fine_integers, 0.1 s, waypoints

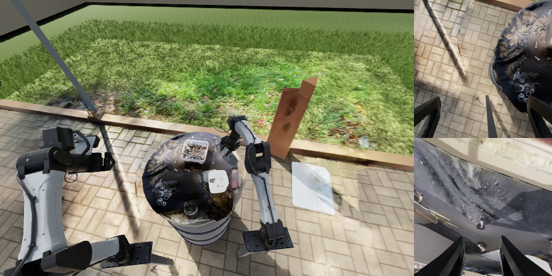R 466 -188 41, -13 38 -92, -77 -63 -15, 41. L 281 355 320, 49 2 -87, 1 -100 -1, 98. Camera -84 -56 877, 63 -3 -78, -9 -100 -3
46649,-18840,4137,-25610,11684,4068,4069,28119,35465,32003,-30255,-160,-7840,9820

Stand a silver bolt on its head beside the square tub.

46917,-18395,4339,-25446,11716,4024,3957,28120,35465,32005,-30255,-160,-7842,9820
